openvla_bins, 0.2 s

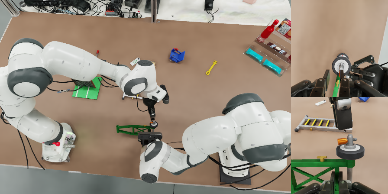R 23 206 1098, 3 -38 92, 100 4 -1, 9. L 38 112 1049, 11 76 64, 14 63 -77, 23. Camera 1162, 1 -39 -92

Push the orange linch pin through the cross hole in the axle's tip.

129 127 126 127 128 128 1 122 96 144 150 134 141 64
